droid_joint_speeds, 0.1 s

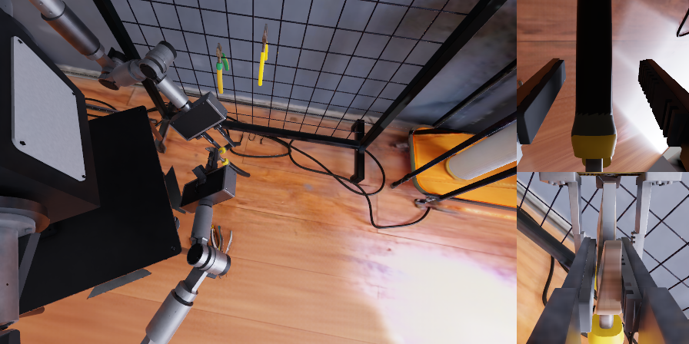R joints 107 -69 -125 -97 80 41 -91, 325 -8 334, 36 89 -27, 81 -15 57, 11. L joints -99 -87 -57 118 -17 -82 69, 374 28 281, 43 -51 -75, 81 -15 57, 42. Camera 317 -353 991, 16 34 -93, 93 -36 3

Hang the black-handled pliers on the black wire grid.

[0.00, 0.00, 0.00, 0.00, 0.00, 0.00, 0.00, 1.00, -0.02, 0.04, -0.03, 0.26, -0.04, -0.26, -0.07, 0.54]
